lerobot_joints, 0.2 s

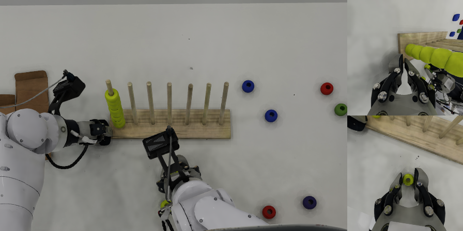R joints -54 -82 34 -78 -64 34 47, 445 22 18, 56 19 -81, 31 -95 0, 28. L joints 30 -81 -79 -22 39 -22 -62, 544 159 18, 21 -64 -74, -7 -77 64, 0. Camera 190 40 1052, 35 -3 -94, -8 -100 0
{"right_j1.pos": -54.4, "right_j2.pos": -82.1, "right_j3.pos": 33.6, "right_j4.pos": -78.2, "right_j5.pos": -64.2, "right_j6.pos": 33.7, "right_j7.pos": 46.8, "right_grip.pos": 24, "left_j1.pos": 29.8, "left_j2.pos": -81.3, "left_j3.pos": -78.8, "left_j4.pos": -21.5, "left_j5.pos": 38.8, "left_j6.pos": -22.4, "left_j7.pos": -62.3, "left_grip.pos": 0}

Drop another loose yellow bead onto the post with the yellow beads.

{"right_j1.pos": -54.3, "right_j2.pos": -82.2, "right_j3.pos": 33.5, "right_j4.pos": -78.4, "right_j5.pos": -64.4, "right_j6.pos": 34.0, "right_j7.pos": 47.0, "right_grip.pos": 14, "left_j1.pos": 29.8, "left_j2.pos": -81.3, "left_j3.pos": -78.8, "left_j4.pos": -21.5, "left_j5.pos": 38.8, "left_j6.pos": -22.4, "left_j7.pos": -62.3, "left_grip.pos": 0}
